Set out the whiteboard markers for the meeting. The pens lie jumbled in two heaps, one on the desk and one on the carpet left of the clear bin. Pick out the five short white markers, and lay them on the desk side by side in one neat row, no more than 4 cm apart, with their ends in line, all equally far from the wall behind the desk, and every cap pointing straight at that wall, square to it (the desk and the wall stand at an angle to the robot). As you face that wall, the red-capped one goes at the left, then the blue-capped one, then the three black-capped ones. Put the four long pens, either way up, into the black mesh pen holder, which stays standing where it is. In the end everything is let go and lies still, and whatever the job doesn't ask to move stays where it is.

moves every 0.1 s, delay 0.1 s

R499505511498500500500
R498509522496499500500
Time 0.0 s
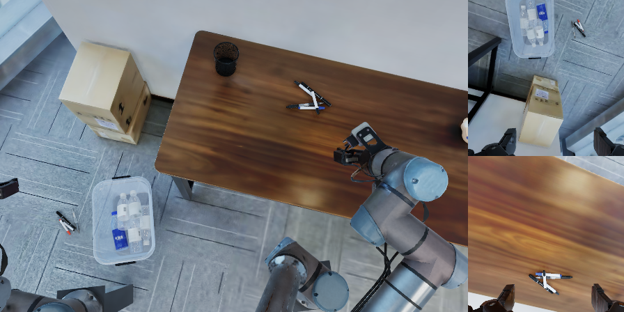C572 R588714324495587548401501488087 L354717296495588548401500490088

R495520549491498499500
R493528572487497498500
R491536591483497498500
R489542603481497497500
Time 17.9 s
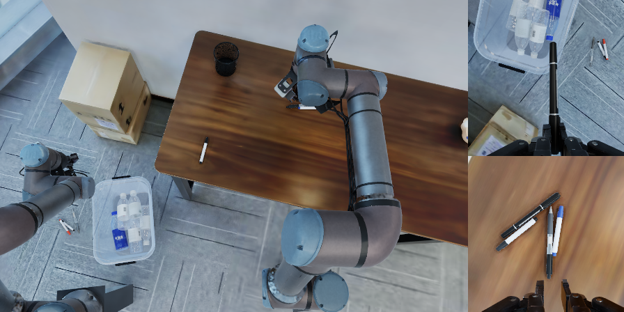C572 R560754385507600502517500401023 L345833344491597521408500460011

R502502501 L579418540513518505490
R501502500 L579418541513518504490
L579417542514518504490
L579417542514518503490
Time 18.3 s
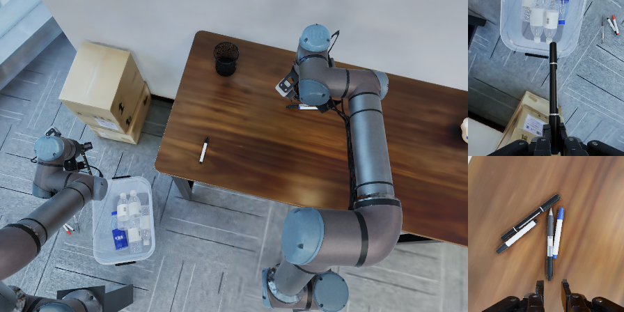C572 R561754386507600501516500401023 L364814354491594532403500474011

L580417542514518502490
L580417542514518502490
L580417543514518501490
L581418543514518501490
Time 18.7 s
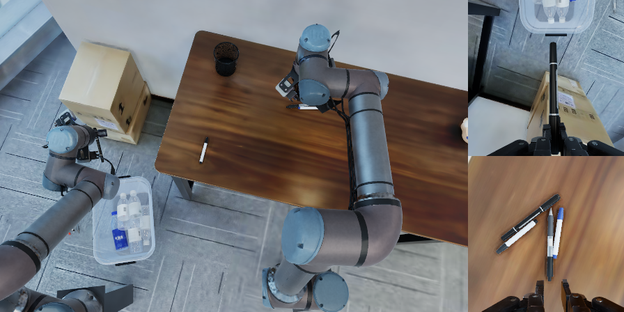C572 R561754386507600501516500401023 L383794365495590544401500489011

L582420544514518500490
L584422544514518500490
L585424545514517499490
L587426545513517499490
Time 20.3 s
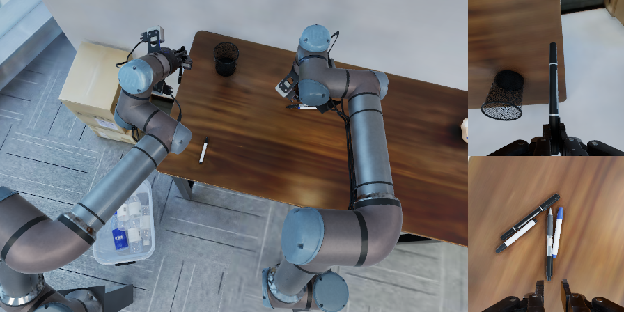C572 R561755385507600501516500401023 L470731413529565570408500539011

L595463548507510497490
L578471539505508497490
L562478531504507498490
L540487520503504499490
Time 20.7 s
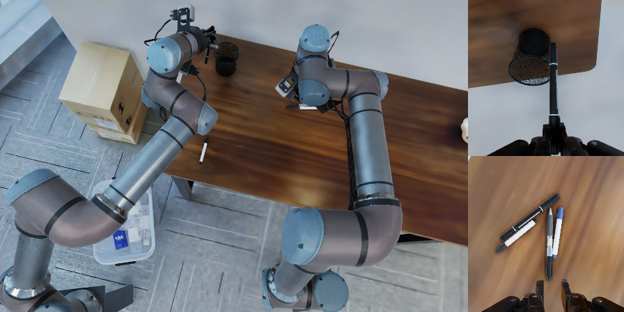C572 R561755385507600501516500401023 L491722424537560571411500546011

L524494512501503500490
L512498506
L506500503
L503501501
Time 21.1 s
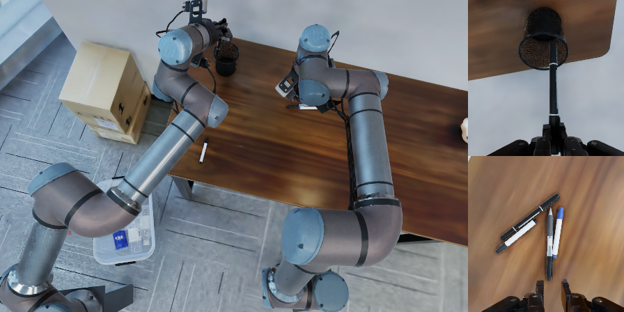C572 R561755385507600501516500401023 L497720427538559571412500548011

L502502501
L501502500
hold
hold
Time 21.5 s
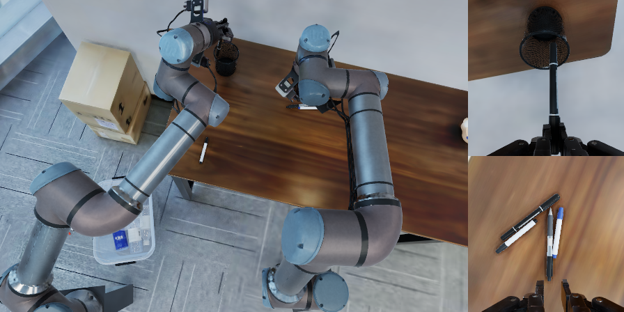C572 R561755385507600501516500401023 L497720427538560571412500548011

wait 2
R501509501500500497500 L502508505504500497490
R502518501501500493500 L505516509508500495490
R504536501501500488500 L505536510509500495490
R505554501502500484500 L505556509508500496490
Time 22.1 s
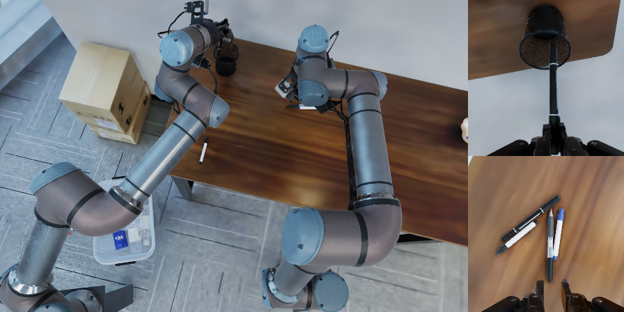C572 R561756386509600502516500401023 L498722428540557572412500548011

R505557501502500486500 L503564506505500497490
R504556500501500488500 L501565504503500498490
R502547500501500492500 L500555502
R501540499500500495500 L500546501
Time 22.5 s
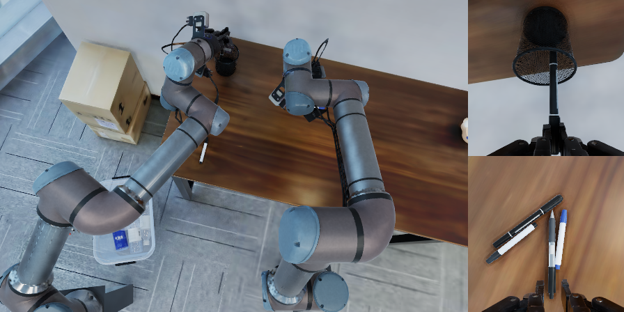C572 R562768386521598504516500401023 L499736430541552575412500548011

R500530499 L499534500
R500523499 L499525500
R500515499 L499516500
R500510499 L499509501
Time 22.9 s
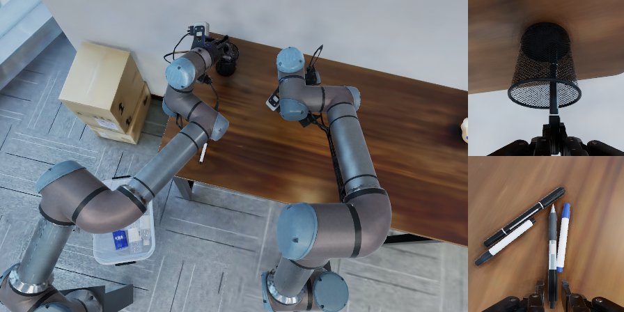C572 R563775386524597504516500401023 L499745430541552575412500548011

R499506499 L499505501
R499505499 L499503501
R499503499
R500502500
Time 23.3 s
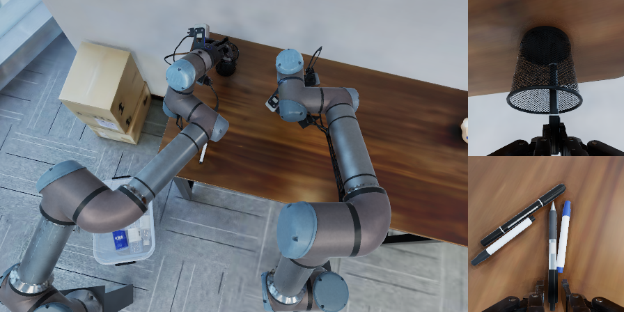C572 R562777386524597504516500401023 L499746430542552575412500548011

hold
hold
hold
hold
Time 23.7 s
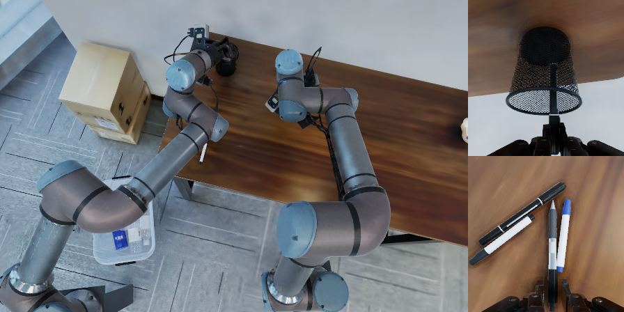C572 R562778386524597504516500401023 L498747430541552575412500548011

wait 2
R500499500500500500477 L500499500500500500518
R500499500500500500477 L501499500500500500518
R499499500500500500477 L501499500500500500518
L501499500500500500518
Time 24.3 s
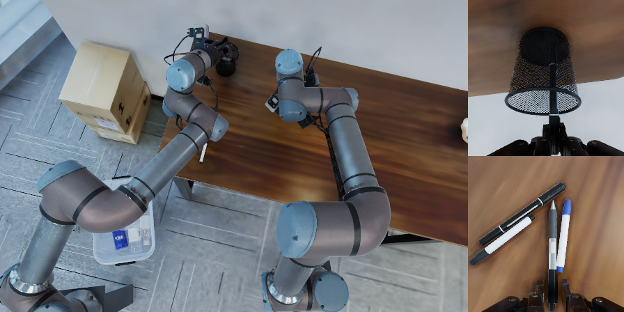C572 R562777386524597504516500401014 L498747430541552575412500548017

R500498500500500500486 L496491492500500500512
R500496500500500501492 L492483484
R500489500500500501492 L481466465498500501500
R500483500500500500492 L472449448496500502500
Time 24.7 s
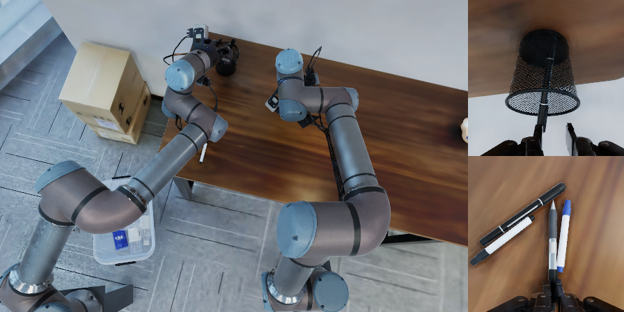C572 R562777386524597503516499401008 L498746429541552575412500548029

R499468500500500501492 L465442436492500505500
R498456500 L461440429489500507500
R494443499500500504492 L466449438490500506500
R491433498500500506492 L472459448491500505500
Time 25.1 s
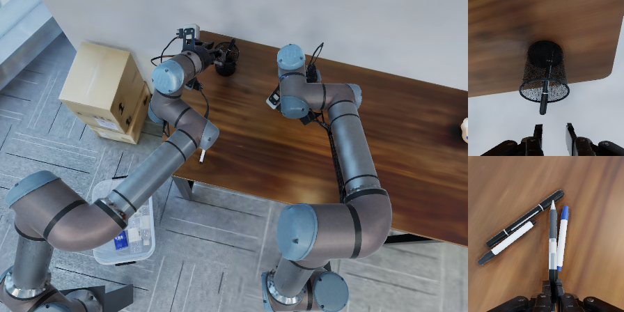C572 R562769386523597503516499401008 L489731413539559571412500548029

R490440498500500507492 L481473465494500504500
R491449498500500506492 L488483478496500502500
R493465498500500505492 L494490488
R496478499500500503492 L497494493
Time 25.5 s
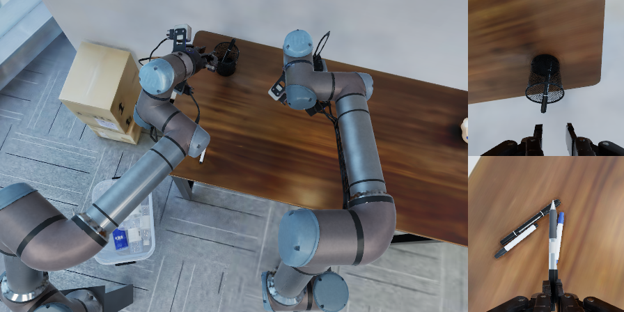C572 R560755386518598503517500401008 L485725406537563568412500548029

R498488499 L499496496
R499494499 L500497497
R500497500 L500498498
R500498500
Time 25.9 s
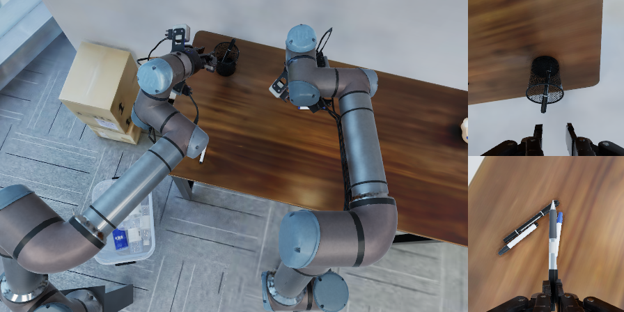C572 R559753385517599503517500401008 L484725405537564568412500548029

hold
hold
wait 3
R495497503499504503492 L491504496500499501492
R489494507499507506492 L481508491499498501492
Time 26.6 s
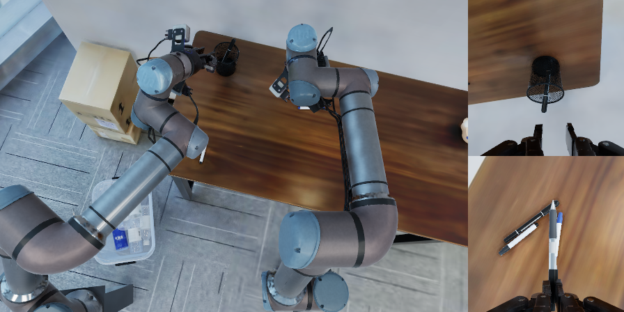C572 R559752385516599503516500401008 L484724404537564568412500548029

R474485517499517515492 L458517480497497502492
R460479526499526524492 L437525471496495502490
R445469537502536533492 L420533463495494503500
R434462545504544540492 L410539457494493503500
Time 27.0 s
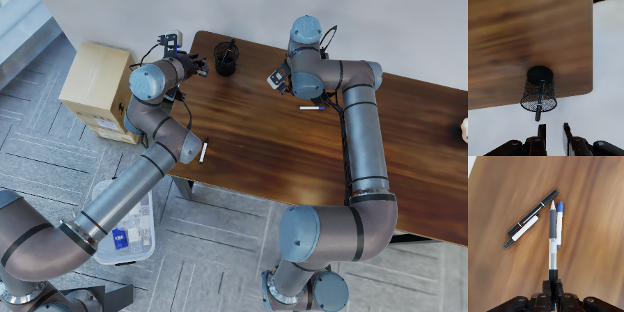C572 R552748390503600501501501400008 L474729399534566567411500546021

R427456552509549543492 L405545454493493503500
R423453555513551545492 L403548453493492503500
R422450558519552544492 L403552453492492503500
R421449558523552543492 L404555453492491504500
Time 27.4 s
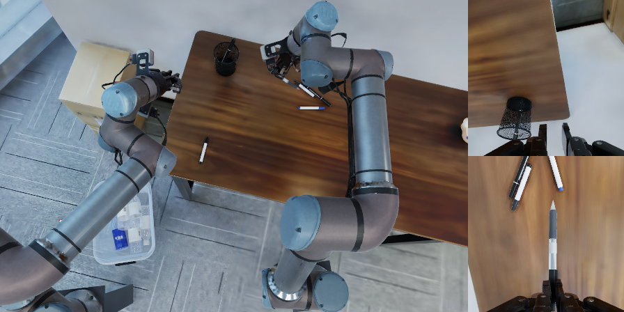C572 R534738403470594516459503409008 L452740388529570565408500540020

R423447556528551540492 L405558453491491504500
R422448554531550537492 L407561454491490504500
R431452547531545531492 L409564455490490504500
R438457541530540526492 L410567455490489503500
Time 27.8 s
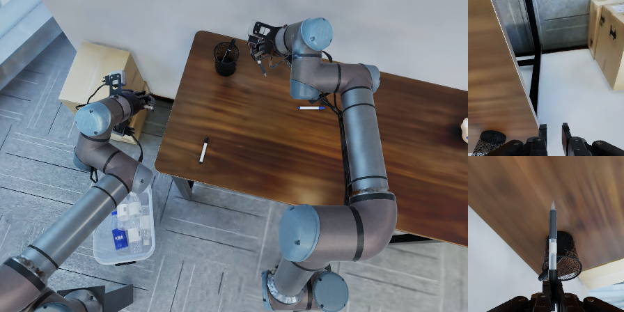C572 R518727416458577548427503432008 L432752378522575562406500534020

R452466531525531519492 L412570456489489503500
R464477523519524514492 L414572457489489503500
R477487514512515509492 L416575458488488503500
R486494508507509505492 L418577459488488503500
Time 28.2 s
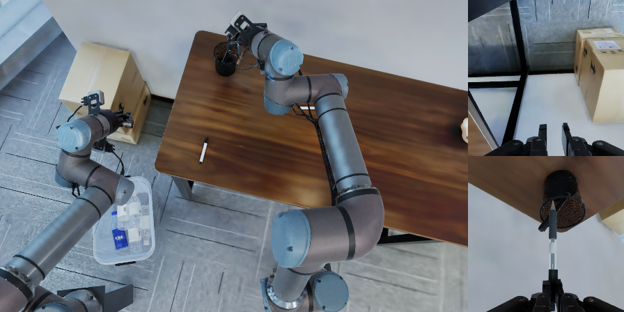C572 R505717424465555576409501458008 L408771366514582556403500524020

R492499504503505502492 L420580460488488503500
R496502502 L422583461487487502500
R497503501 L424587461487487502500
R498503501 L425588462486487502500
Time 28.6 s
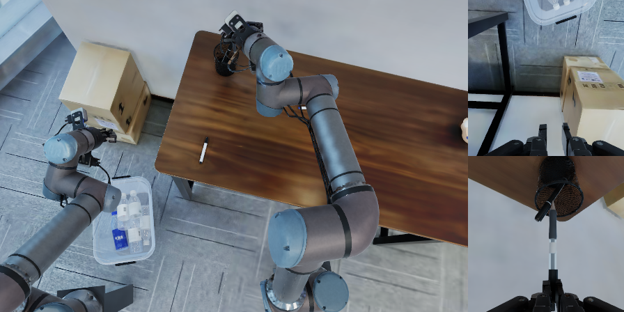C572 R503716425467552579408500461008 L390790356507587548401500514020

R499502501 L426589462486487501500
L427589462486487501500
L427589462486487501500
L428589462486487500500
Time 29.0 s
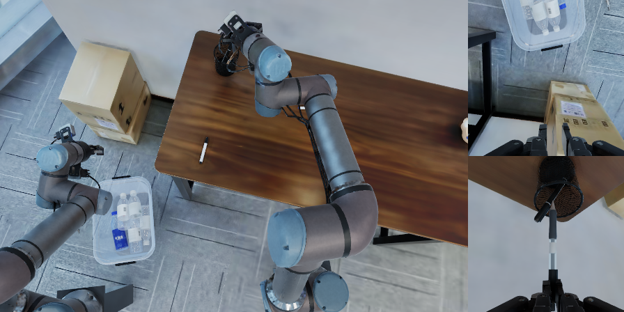C572 R503716425467552579408500462008 L372811347501592538400500503020

L428589462486487500500
L428589462486487499500
L428589462486487499500
L428590462486487499500
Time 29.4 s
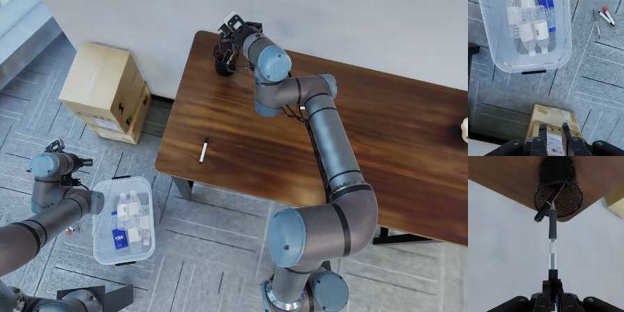C572 R503717425467552579408500462008 L355833339498596528400500492020

L429591462486487499500
L430591464487487498500
L432592465487488498500
L434594465488488497500
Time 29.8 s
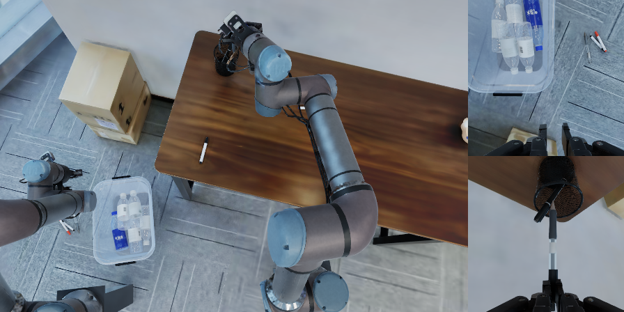C572 R503717425467552579408500461008 L338854330497599516402500482020

L436596466489489497500
L438598467489489497500
L441600469490490497500
L443601470490490497500
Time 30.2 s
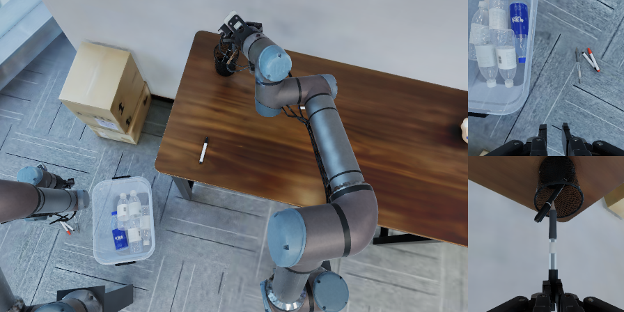C572 R503717425467552579408500461008 L323877322498600506404500473020

L447603471491491497500
L449605472491492497500
L454608474492492498500
L457610475493493498500
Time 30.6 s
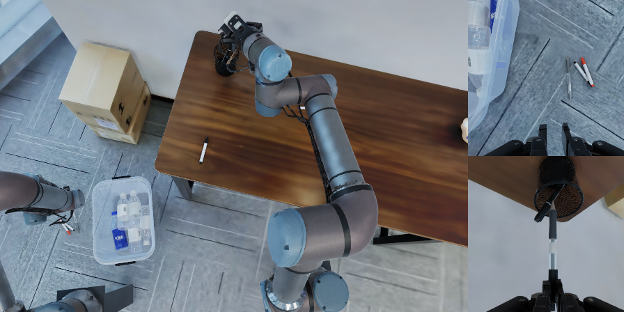C572 R503716425467552579408500461008 L310902315501600499406500465020

L462608478494494498500
L466606480495495498500
L474587484496497499500
L481570487497498499500
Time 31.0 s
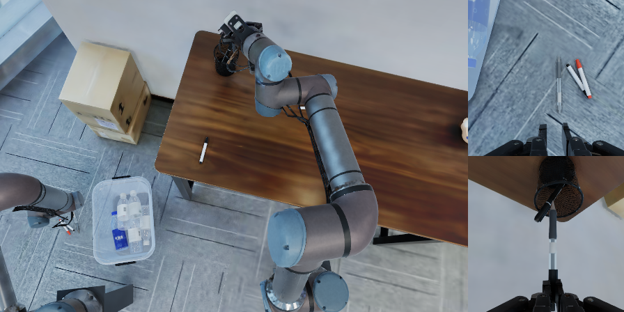C572 R503716425467552579408500461008 L302924311502600495408500461020

L488547491
L493529494
L496516496
L498508497
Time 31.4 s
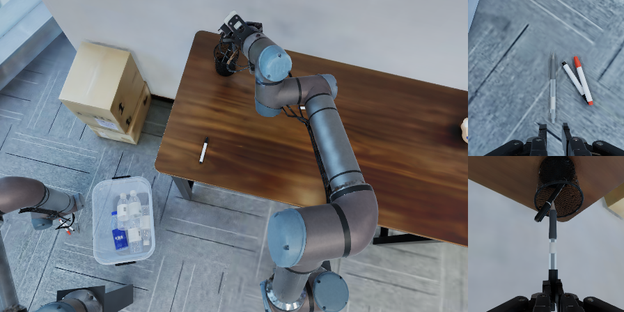C572 R503716425467552579408500462008 L299937309503600493408500460020

L498505498
L499502498
hold
hold
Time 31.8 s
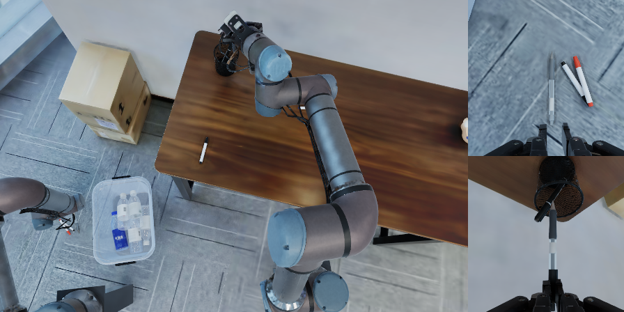C572 R503716425467552579408500462008 L298939308503600493408500460020

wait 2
R499511503504500502492 L501508499497500498500
R498521507508500504492 L501516498494500497500
R498543508509500504492 L502535497489500495500
R498564508508500504492 L503551495485500493500
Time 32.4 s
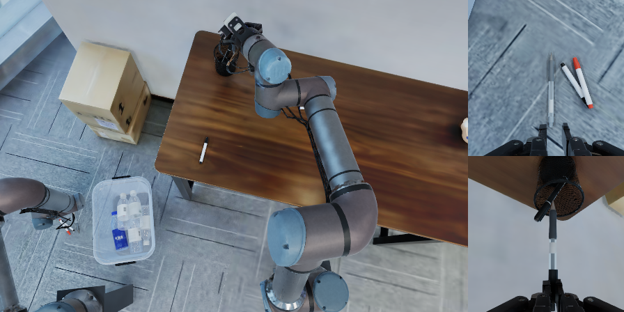C572 R503719426466548581408500462008 L298941308505599490408500460020

R499570505506500502492 L502555496486500494500
R500571503504500501492 L502554497489500495500
R500561501 L501545498493500497500
R500551500 L501537499496500498500
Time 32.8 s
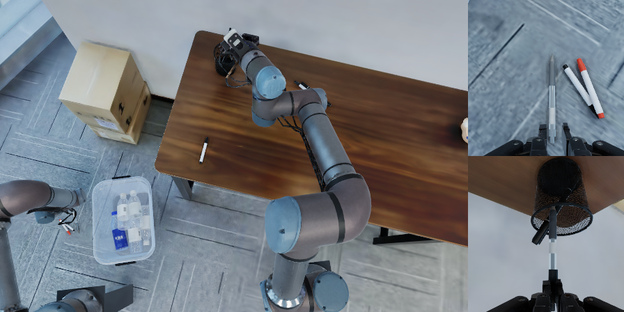C572 R502735427466544583408500462008 L299954307509597479408500460020

R500538500 L501528499
R501528500 L501520500
R500518500 L501513500
R501511501 L501508500
